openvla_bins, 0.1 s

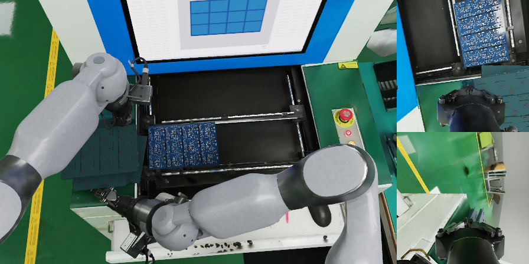R -272 153 968, -76 -16 63, -44 -58 -68, 0. L -193 -29 1050, 1 28 96, -9 96 -28, 0. Camera 958, 0 -42 -91

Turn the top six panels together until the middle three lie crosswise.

128 129 127 128 128 128 2 128 128 128 128 128 128 0
